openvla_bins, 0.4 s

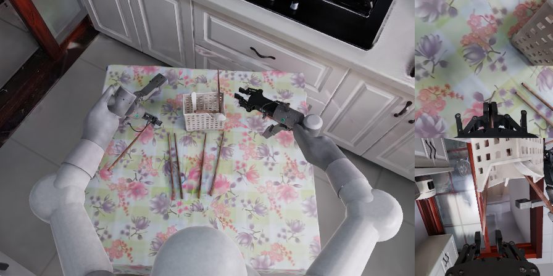R 114 -150 1186, -83 -46 32, -56 71 -43, 23. L -200 -75 1296, 24 11 96, 78 57 -26, 4. Camera 1243, 1 -40 -92

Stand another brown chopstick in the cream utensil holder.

150 140 141 115 150 126 85 144 111 98 147 149 125 0
